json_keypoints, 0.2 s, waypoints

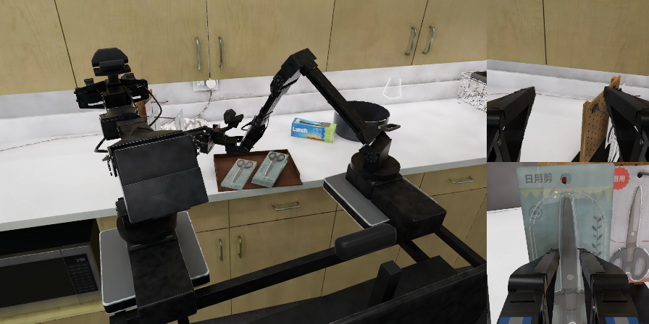R 474 100 195, 55 83 10, 83 -56 0, 19. L 294 311 466, 100 7 5, 7 -100 -1, 65. Camera -591 313 747, 79 -32 -53, -37 -93 0
{"right": {"points": [407.4, 1.4, 182.8, 457.9, 111.2, 195.4, 490.1, 89.6, 195.3]}, "left": {"points": [174.6, 303.5, 460.5, 297.0, 268.9, 465.8, 291.4, 354.0, 466.3]}}

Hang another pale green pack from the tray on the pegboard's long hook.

{"right": {"points": [410.3, 7.4, 180.5, 463.1, 115.8, 192.7, 490.5, 97.4, 192.5]}, "left": {"points": [174.6, 303.6, 460.3, 297.0, 268.9, 465.9, 291.4, 353.9, 466.5]}}
